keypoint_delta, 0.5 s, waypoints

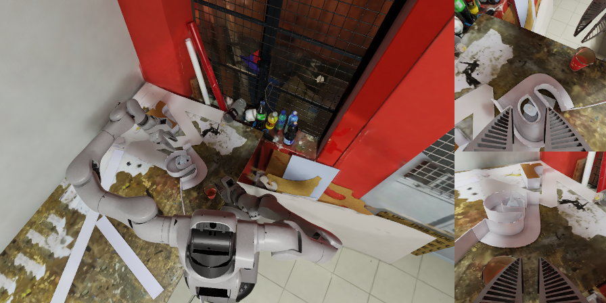R -35 1343 537, -44 68 58, 78 -2 62, 24. L -266 1239 705, 42 91 -1, -3 0 -100, 49. Camera 1529, 1 88 47, 100 -1 0

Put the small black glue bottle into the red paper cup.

R595504601511492524526493517 L500500500500500496500500505
